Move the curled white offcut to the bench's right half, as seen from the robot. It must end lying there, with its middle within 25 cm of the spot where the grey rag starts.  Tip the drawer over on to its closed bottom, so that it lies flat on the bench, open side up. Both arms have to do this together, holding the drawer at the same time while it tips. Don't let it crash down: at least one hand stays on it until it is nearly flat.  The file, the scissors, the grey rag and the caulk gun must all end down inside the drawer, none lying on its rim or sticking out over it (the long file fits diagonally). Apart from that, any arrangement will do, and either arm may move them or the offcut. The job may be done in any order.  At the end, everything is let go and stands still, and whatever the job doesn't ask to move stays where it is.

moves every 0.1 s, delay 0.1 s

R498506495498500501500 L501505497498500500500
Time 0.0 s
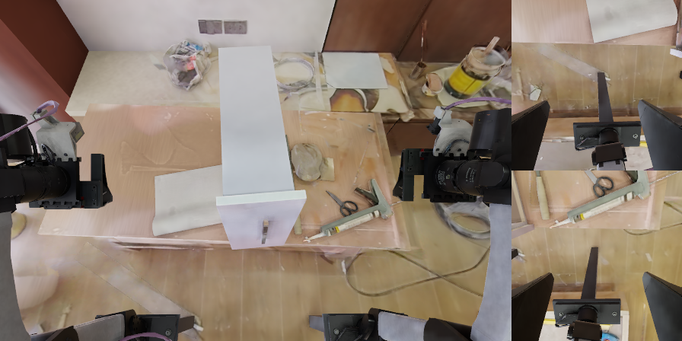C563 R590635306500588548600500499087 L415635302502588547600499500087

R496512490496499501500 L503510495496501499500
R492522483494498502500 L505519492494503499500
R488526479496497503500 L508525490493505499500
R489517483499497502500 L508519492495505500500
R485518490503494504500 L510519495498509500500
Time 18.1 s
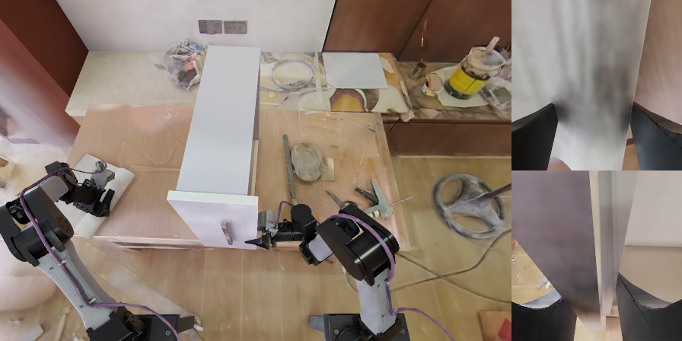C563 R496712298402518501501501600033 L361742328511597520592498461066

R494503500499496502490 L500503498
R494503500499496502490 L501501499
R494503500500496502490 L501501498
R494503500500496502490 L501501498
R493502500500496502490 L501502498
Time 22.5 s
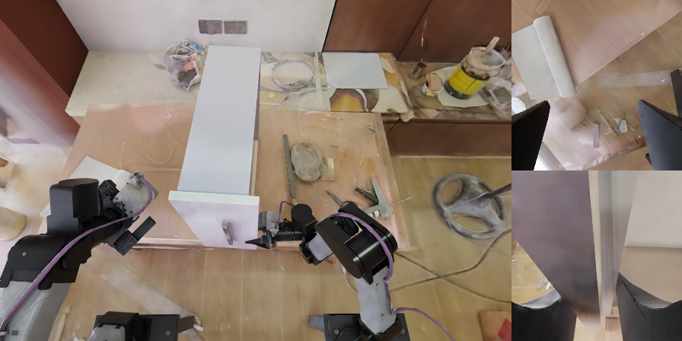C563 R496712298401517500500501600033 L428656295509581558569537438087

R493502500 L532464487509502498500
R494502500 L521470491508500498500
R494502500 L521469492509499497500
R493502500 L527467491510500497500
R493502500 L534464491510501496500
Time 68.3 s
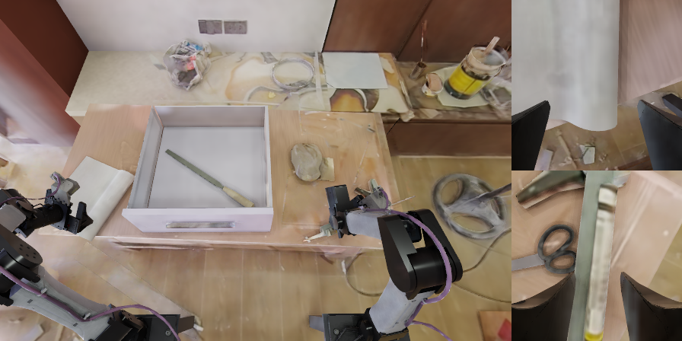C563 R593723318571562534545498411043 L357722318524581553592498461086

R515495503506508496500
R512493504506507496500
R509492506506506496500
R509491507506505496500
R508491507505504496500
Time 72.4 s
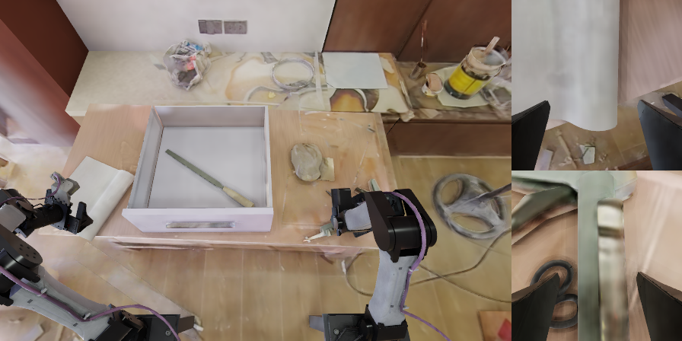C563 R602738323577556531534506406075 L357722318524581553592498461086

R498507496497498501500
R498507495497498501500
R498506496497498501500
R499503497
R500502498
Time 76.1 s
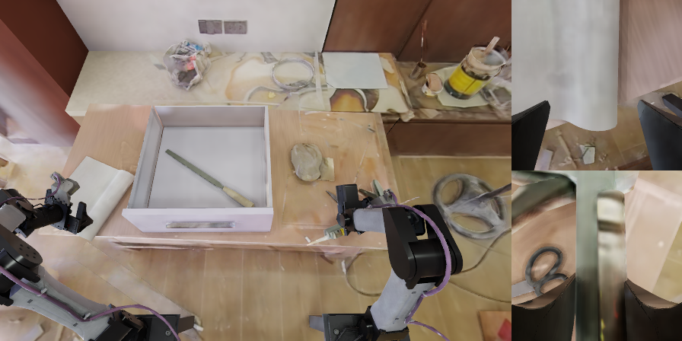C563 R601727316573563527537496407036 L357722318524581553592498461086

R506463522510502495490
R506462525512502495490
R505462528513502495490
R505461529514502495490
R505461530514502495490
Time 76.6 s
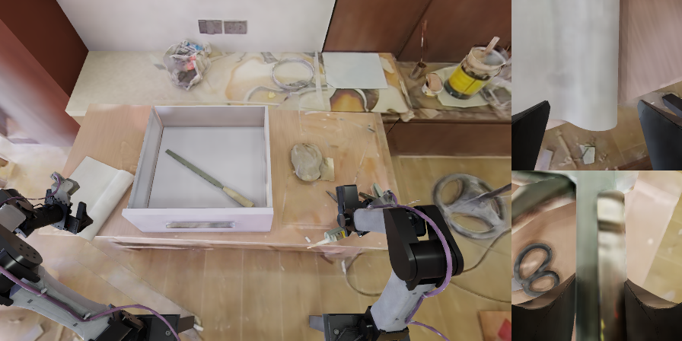C563 R601727314573564524537492407036 L357722318524581553592498461086

R506461530515502495490
R506461531515502495490
R506464528513502495490
R505474519510502496490
R504486508505502497490
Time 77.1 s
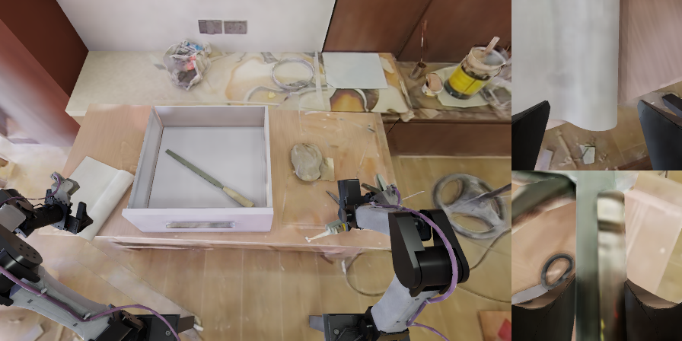C563 R601718322575559530536503407036 L357722318524581553592498461086

R502496500
hold
hold
hold
hold
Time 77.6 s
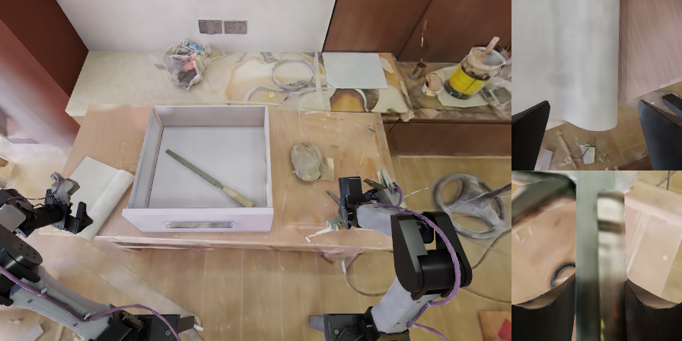C563 R602717322576557530535502406036 L357722318524581553592498461086

hold
hold
hold
R498497501502499500490
R496494501
R491483502504495500490
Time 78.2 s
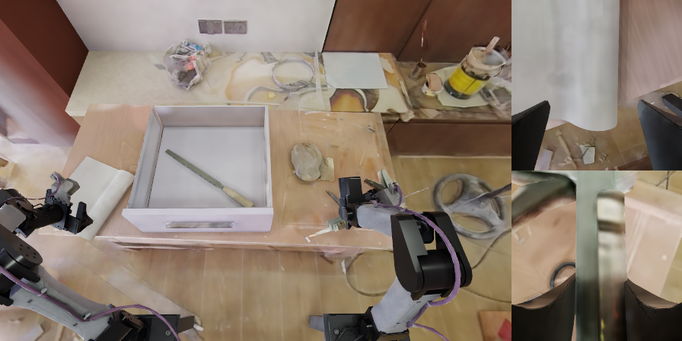C563 R602717322576557530535503406036 L357722318524581553592498461086

R486473503506492500490
R479464505507486499490
R476462504505482498490
R475463503501478497490
R474465504498475496490
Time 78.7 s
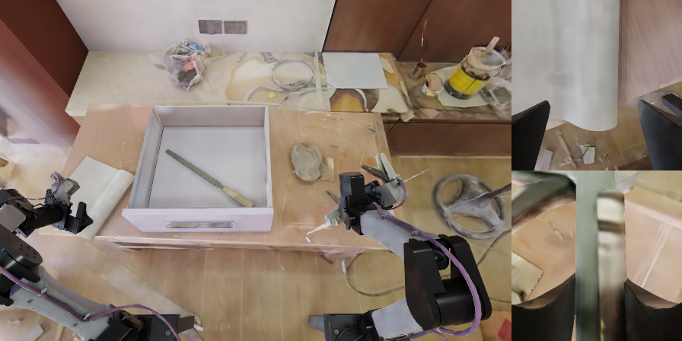C563 R595699327571550549548517414036 L357722318524581553592498461086

R473468506496473495490
R471471507495472494490
R465480508493470494490
R460485511492469494490
R454491515492469495490
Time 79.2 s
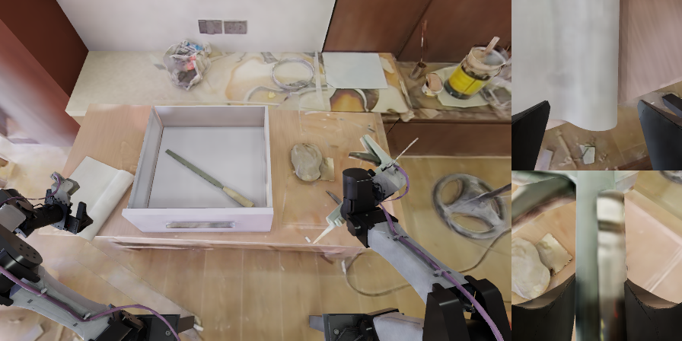C563 R586684330558545568572512431036 L357722318524581553592498461086

R449493520494470497490
R456492520496475499490
R455492523498478500490
R454497524498479500490
R451502525498479500490
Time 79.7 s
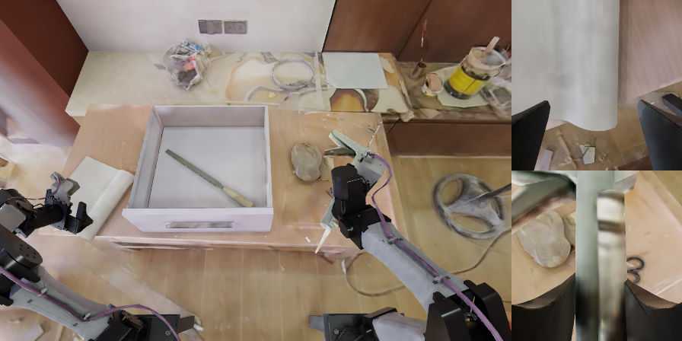C563 R572681334541546578587506451036 L357722318524581553592498461086

R448506526498479501490
R447505527498480501490
R445502528499480501490
R458501522500484502490
R457500522501484502490
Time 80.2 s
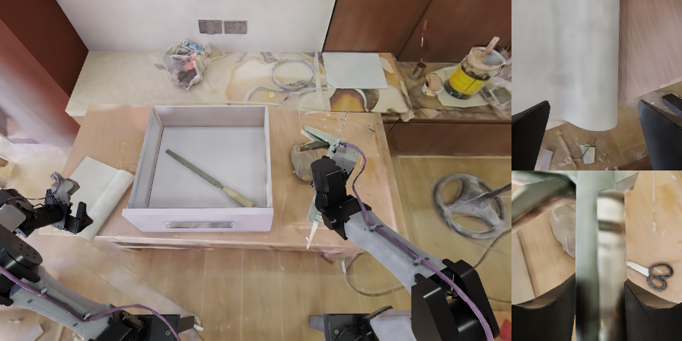C563 R556681341527547584594504467036 L357722318524581553592498461086

R455500524501483502490
R448500528501481502490
R455501521501483503490
R454501521501483503490
R452500523501482502490
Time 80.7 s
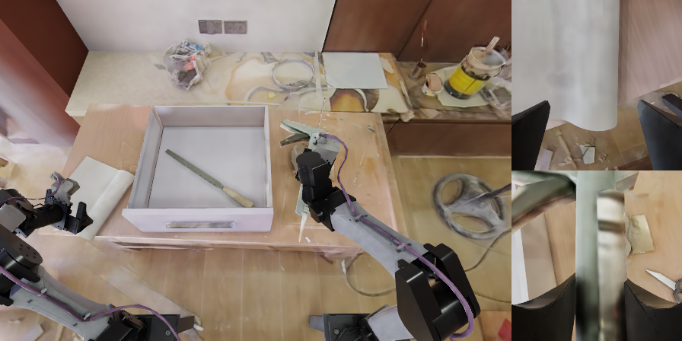C563 R545680347518545587597505478036 L357722318524581553592498461086

R445499527502480502490
R452499521501482503490
R451499520501482503490
R449498522502481503490
R444498525502480502490
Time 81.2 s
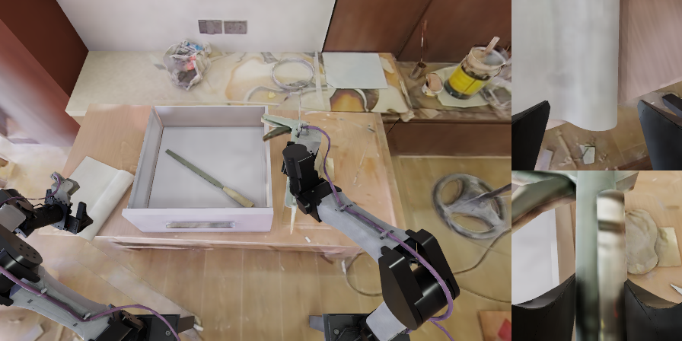C563 R532679355507543590599506489036 L357722318524581553592498461086

R450500519501481502490
R449498519502480503490
R447497520502480503490
R442495524503479503490
R449497518502481503490
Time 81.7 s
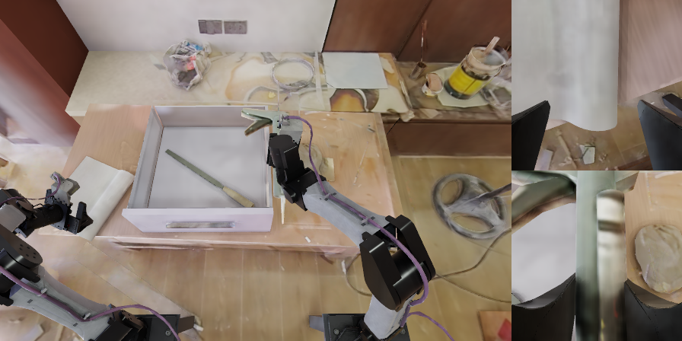C563 R518678362495541591600507502036 L357722318524581553592498461086

R448497516502480502490
R447497517502479502490
R442496521503478503490
R449497514503480503490
R447496513503479503490
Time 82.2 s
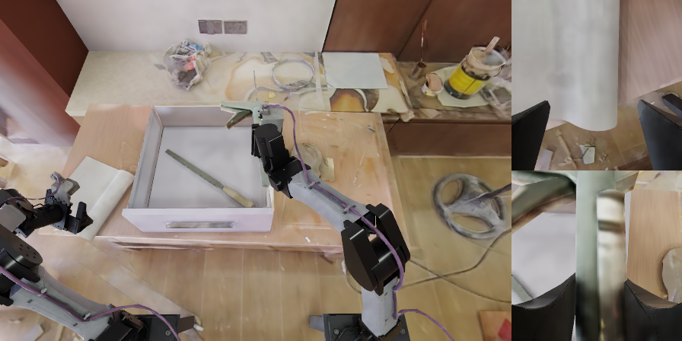C563 R505676369483538591599508515036 L357722318524581553592498461086

R444493515504478502490
R440491520505477503490
R448492513504479503490
R446494511504478503490
R443494512504477502490
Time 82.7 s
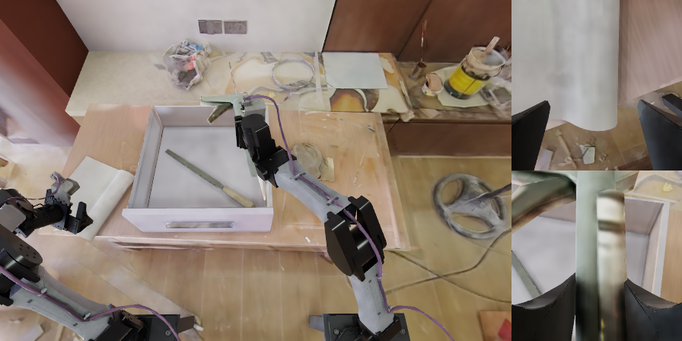C563 R492674376471536589596508528036 L357722318524581553592498461086

R440494514505476503490
R441505506502473501490
R442516499499472499490
R450529491496473498490
R457537486495475497490
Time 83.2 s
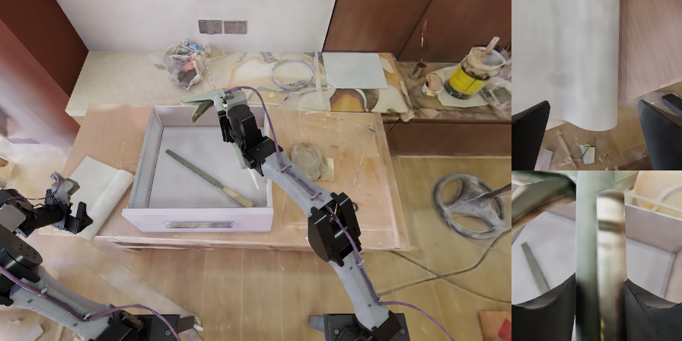C563 R479678381458538582590506543036 L357722318524581553592498461086

R464534485495478498490
R468533486496480499490
R469532486497482501490
R471526487498483502490
R473531486497484502490
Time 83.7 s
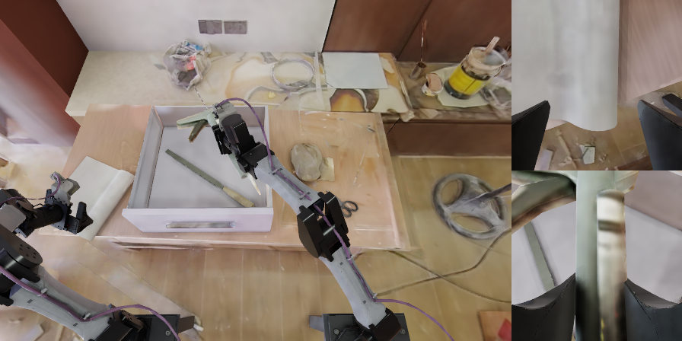C563 R475694377454549574586503551036 L357722318524581553592498461086

R474537484497484501490
R475545482496484501490
R477543481495484501490
R478552479494484500490
R478559480495484500490
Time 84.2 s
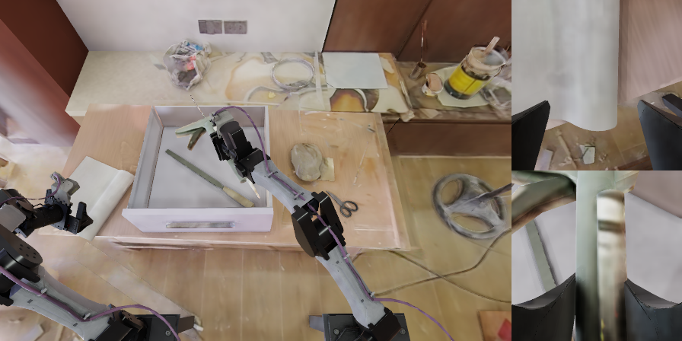C563 R473703376452550572584503554036 L357722318524581553592498461086

R478561480495485500490
R479564478495485500490
R480561478495485500490
R480554480495485501490
R481543481496485502490
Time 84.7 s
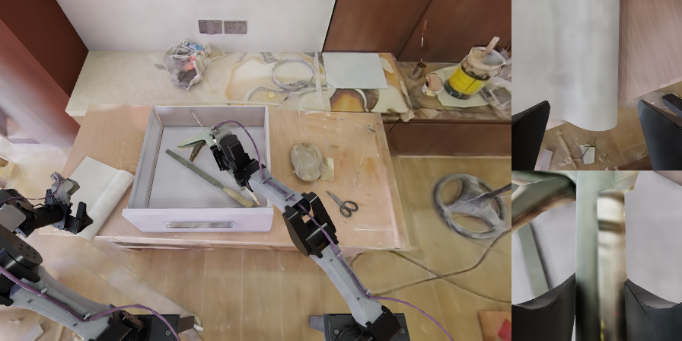C563 R471721374451553569582502557036 L357722318524581553592498461086

R481534485498486503490
R480524487499486504490
R480520488500487505490
R479519488499487505490
R480521487499487505490
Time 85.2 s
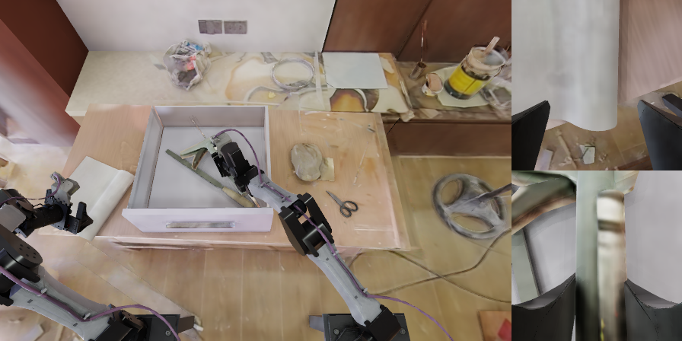C563 R471729374450553569581501558036 L357722318524581553592498461086

R480520486498487504490
R478516489500487506490
R477514491501487506490
R478513490501487506490
R479511489500487505490
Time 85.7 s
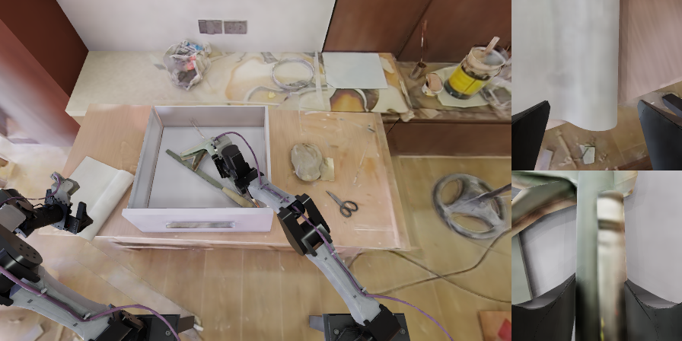C563 R470731375449551569581501559036 L357722318524581553592498461086

R481511488499488504490
R481511487499488504490
R481511487499488504490
R481511487499488504490
R481511487499488504490
R481511487499488504490
R483511486498488503490
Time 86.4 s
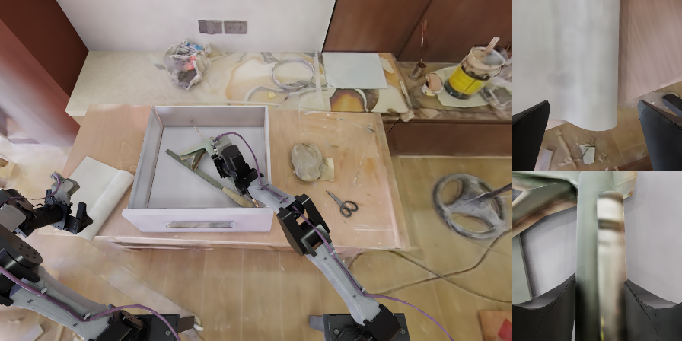C563 R469731375447548570580502560036 L357722318524581553592498461086

R485511486498489502490
R488510487497491501490
R490510489497492501490
R493509490497494500490
R496509492498496500490
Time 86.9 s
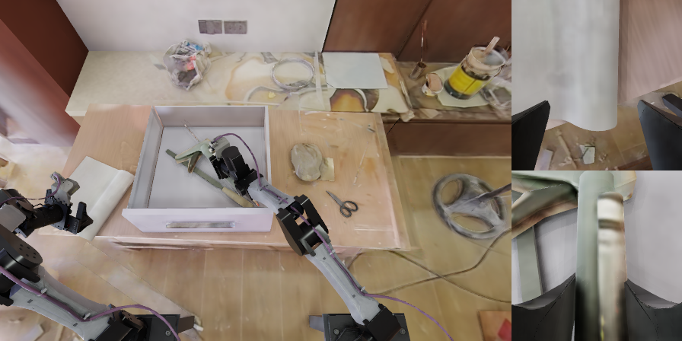C563 R466732373440547565575504566036 L357722318524581553592498461086

R499508494
R501508495
R502508496
R502508496
R502508496
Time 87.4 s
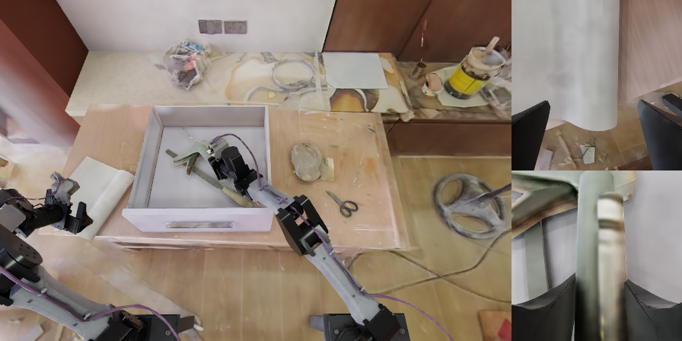C563 R465732373439547564574505567036 L357722318524581553592498461086

R502508496
R502508496
R503508496498501498490
R503508497498501498490
R503507497498501498490
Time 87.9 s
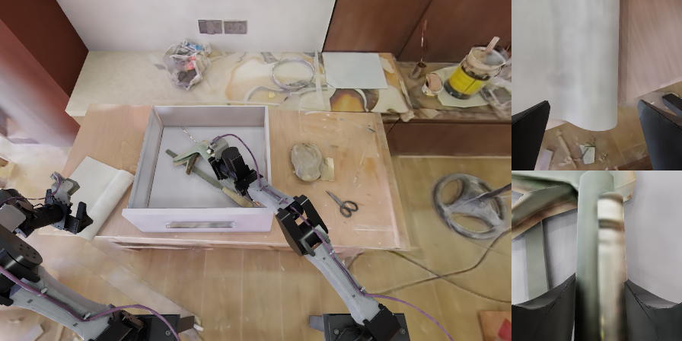C563 R465732373438546564574505567036 L357722318524581553592498461086

R503507497498501498490
R503507497
R503507497
R502507497
R502506497
R502506497
R502505498
R502505498
R502504499
R502504499
R501504499
R501504499
R501504499
R501504499
R501503499
R501503499
R501503500
R501503500
R501503500499500500526
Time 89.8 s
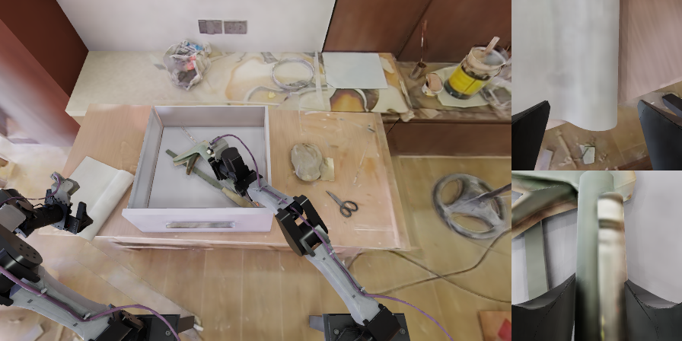C563 R465732372439546564574505567036 L357722318524581553592498461086

R501503500499500500526
R500501501500500500522
R500500500500500500500
R500500500
hold
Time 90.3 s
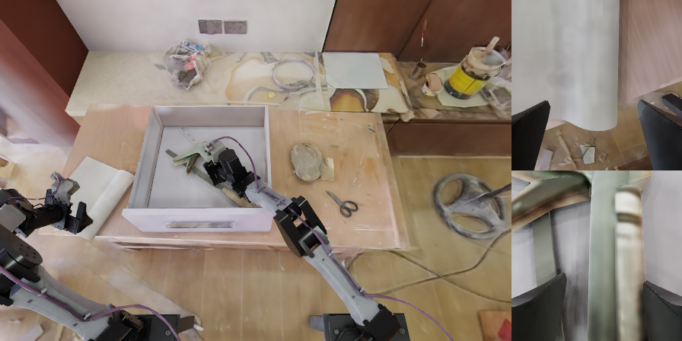C563 R464733370439550562573504568061 L357722318524581553592498461086

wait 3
R501499502
R502498503
R503494505500501502500
R505490508
R505482509501501503500
R506473512502500503500
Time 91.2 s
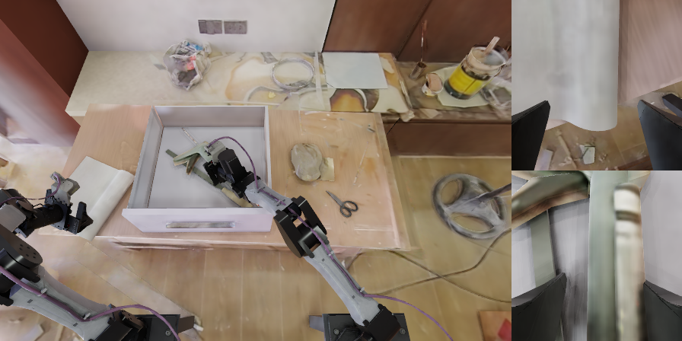C563 R464734369440551562573503568061 L357722318524581553592498461086

R505466512503500504500
R503459513503500505500
R502458514503500505500
R500457515504500506500
R500457516505500506500
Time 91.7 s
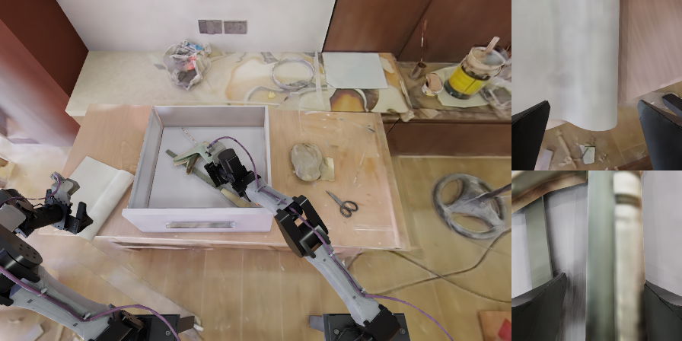C563 R466735367442556559573503568061 L357722318524581553592498461086

R499458517505500507500
R499458517505500507500
R498458518506500507500
R498458518506500508500
R498458519506500508500
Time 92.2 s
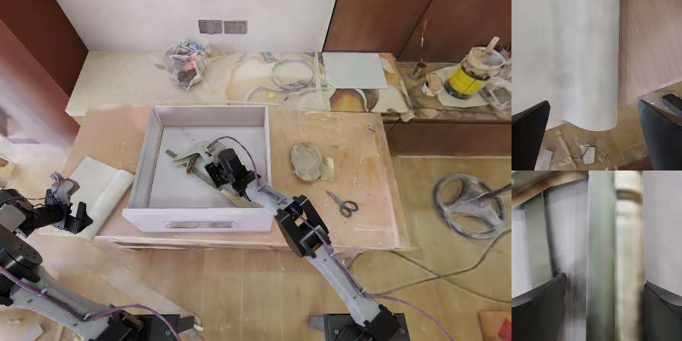C563 R467735367443557559573503568061 L357722318524581553592498461086

R498458518506500508500
R497459517506501507500
R497461516506501506500
R498467516506502506500
R499477513504502504500
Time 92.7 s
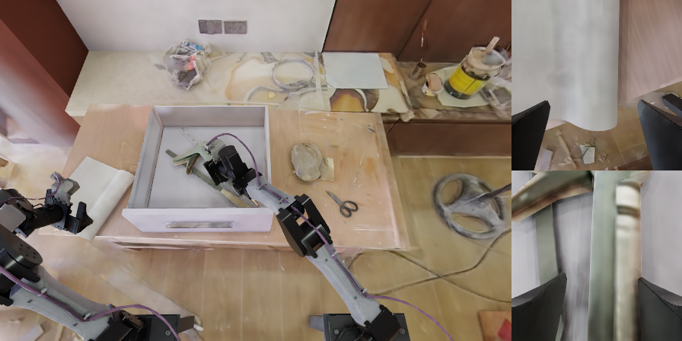C563 R465727368439552559571504570061 L357722318524581553592498461086

R501490508502502502500
R502498505
R501500503
R500500502
R500500502
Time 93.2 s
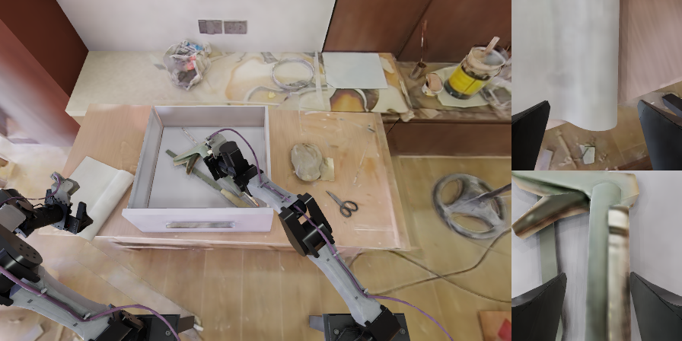C563 R465724370438550561572505569061 L357722318524581553592498461086

R501502501
R501503500
R501504500
R501504500
R501503500
R501503500
R501503500
R501503500500500499526
R501503500500500499526
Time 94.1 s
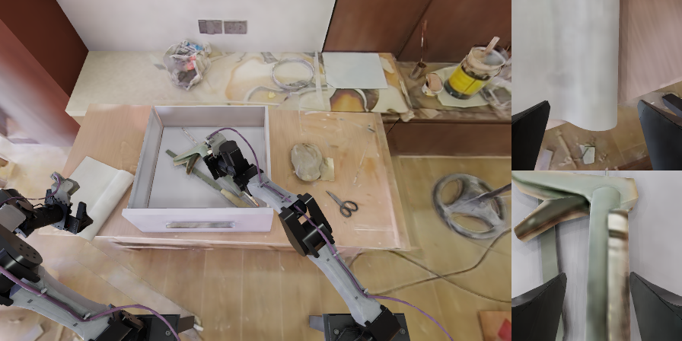C563 R465724370438550561572505569072 L357722318524581553592498461086

R501503500500500499514
R501503500
R500503499
R500504499
R500499499
R500494500500500500500
R504479498
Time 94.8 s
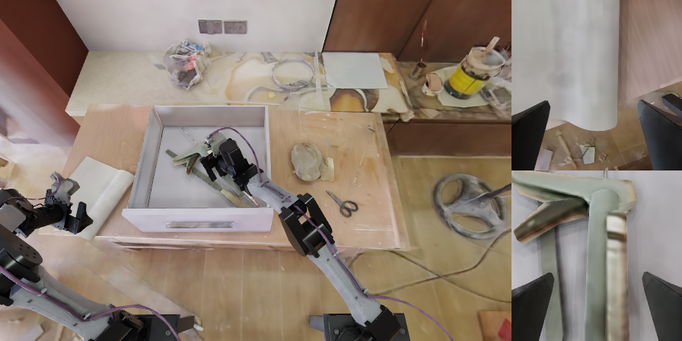C563 R465723371439550561572505569086 L357722318524581553592498461086

R506464498501500500500
R514443495503501498500
R519425495505501497500
R526420494505501493500
R532426493505501489500
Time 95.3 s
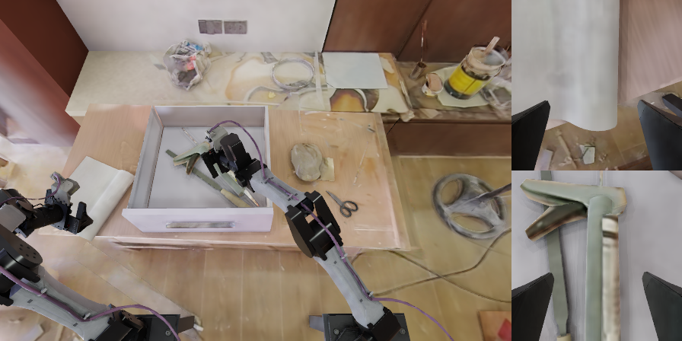C563 R470706369441552562573502568086 L357722318524581553592498461086

R539451489503501484500
R543472486500501481500
R537489487498501483500
R538494488498501485500
R541493486497501487500
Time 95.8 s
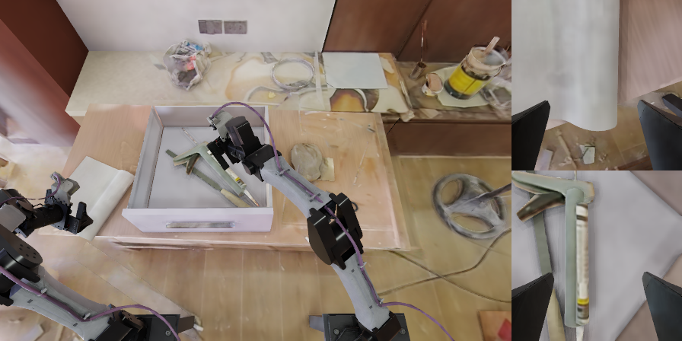C563 R483693366453562563574488566086 L357722318524581553592498461086

R543489486497501488500
R544484487497501491500
R545485486496501493500
R544489484495501494500
R544493483495500497500
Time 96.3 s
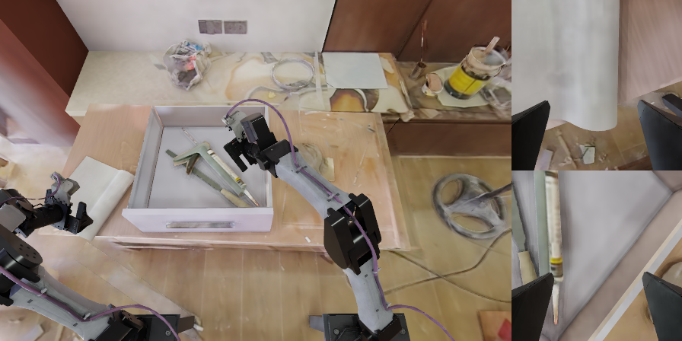C563 R501689363464571560575484564086 L357722318524581553592498461086

R543496481494499500500
R543497480493498501500
R541496481493497504500
R539496479493496507500
R537496478493496508500
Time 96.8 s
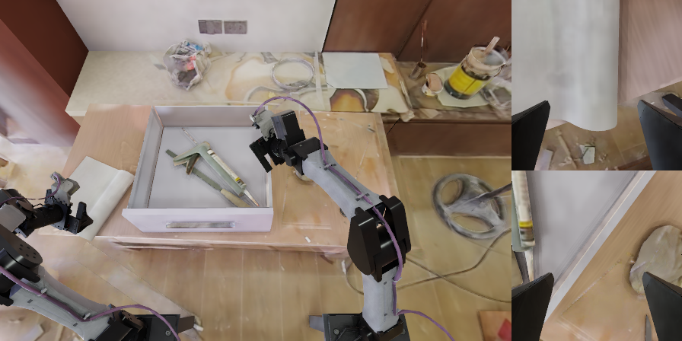C563 R521688359466576556578489561086 L357722318524581553592498461086

R532502473492495509500
R527507468491493510500
R524512464490492510500
R513508472493492508500
R512509472495492507500
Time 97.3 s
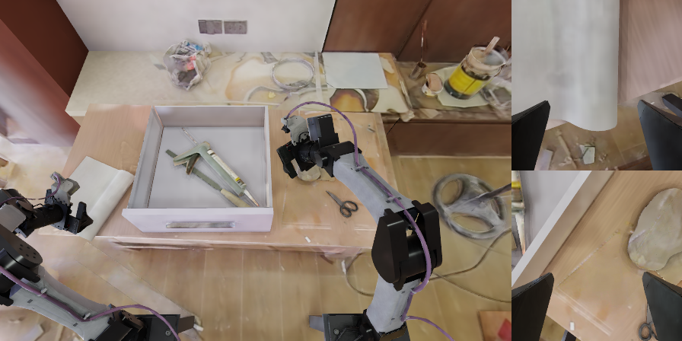C563 R537691353459578548579503562086 L357722318524581553592498461086

R514513469495492507500
R521517465494493507500
R516513472496494506500
R518513476499494506500
R520513478501493505500
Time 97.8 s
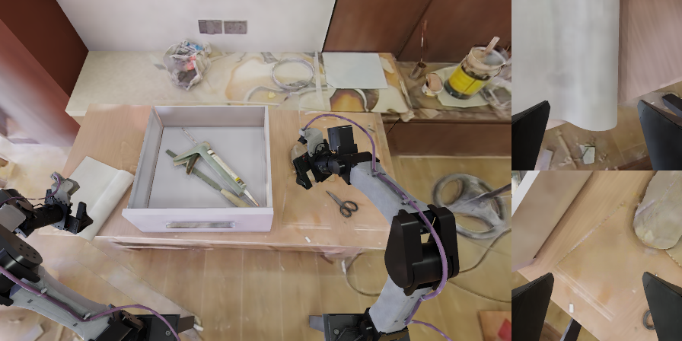C563 R546698345454578542577511563086 L357722318524581553592498461086

R525516476501494505500
R528517478502494504500
R528518478503494504500
R526516479503493504500
R526516479504493505500
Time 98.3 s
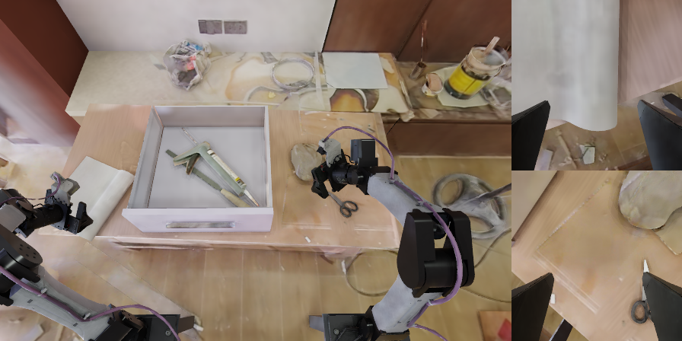C563 R561705341452576544576512563086 L357722318524581553592498461086

R526516480504493505500
R525517479504493505500
R525519479504493504500
R524522479504492504500
R523525478503492504500
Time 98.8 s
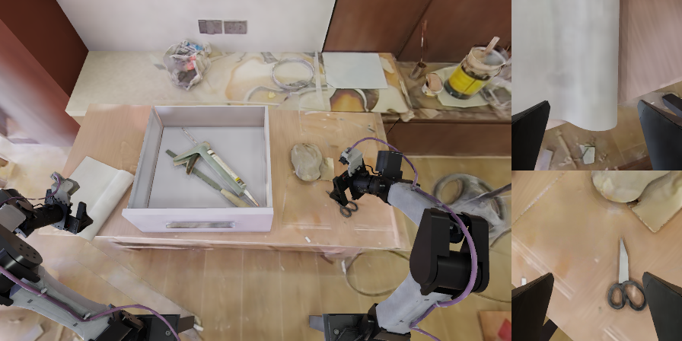C563 R577710338450571550576508565086 L357722318524581553592498461086

R523529478502492505500
R522532477501492505500
R519530478502492505500
R509523481501493505500
R504520482502492505500
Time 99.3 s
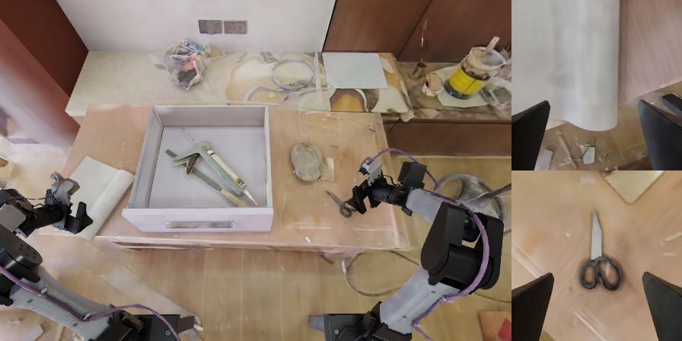C563 R593717335449568552574505567086 L357722318524581553592498461086

R501518483502491505500
R502518483502491505500
R501516486502492504500
R499512491503493504500
R496508494503493504500
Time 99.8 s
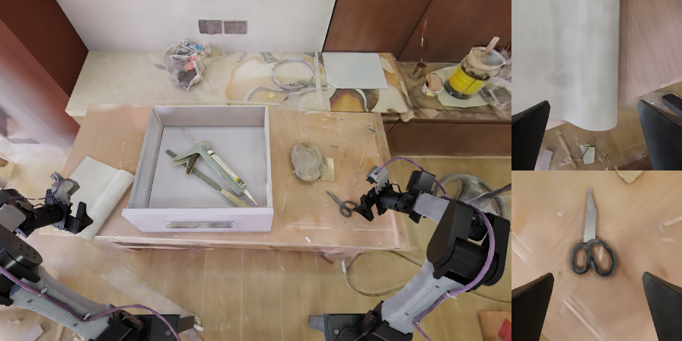C563 R598722332446567551571504571086 L357722318524581553592498461086

R495507492503492504500
R494507491504491504500
R495508490505490504500
R492507491504490504500
R489505492504490504500
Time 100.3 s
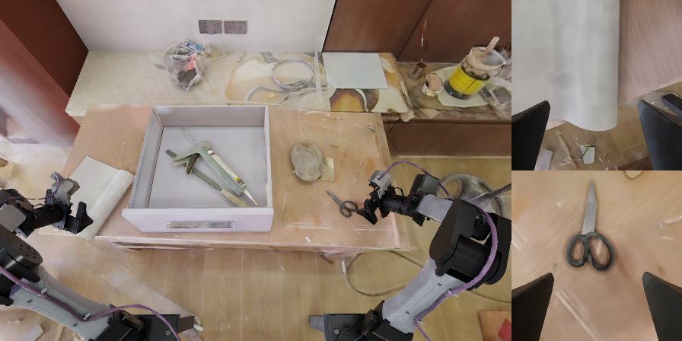C563 R600723330442565549565501576086 L357722318524581553592498461086

R488504495504492504500
R489504496503495504500
R490504495501497505500
R489505494500497505500
R489505494500497505500
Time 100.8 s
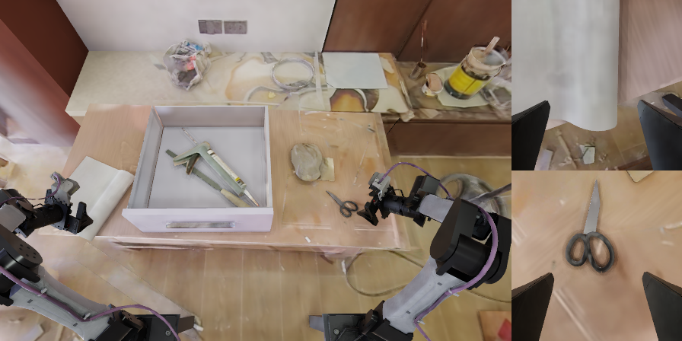C563 R599723330441564548562498579086 L357722318524581553592498461086

R489505494499498505500
R491504494499498505500
R493504494499499504500
R495503496
R497502496
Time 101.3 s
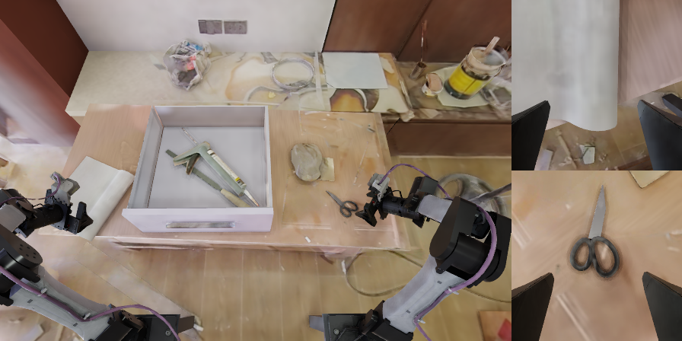C563 R597723330437561548560500580086 L357722318524581553592498461086

R497502496
R498503496
R499502497
R500501498
hold
